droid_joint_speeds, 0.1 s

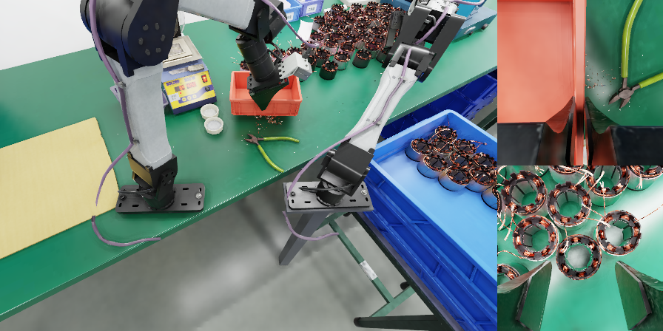R joints -37 153 141 -29 -25 -21, 562 -552 69, 80 -7 -60, -8 -100 1, 71. L joints -40 102 73 -45 21 50, 252 -58 75, -5 -43 -90, -100 5 3, 8. Camera -253 17 544, 54 -4 -84, -4 -100 2

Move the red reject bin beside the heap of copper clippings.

[0.00, 0.06, 0.02, 0.02, -0.01, 0.01, 0.19, 0.00, 0.05, -0.09, 0.13, 0.00, 0.00, 1.00]
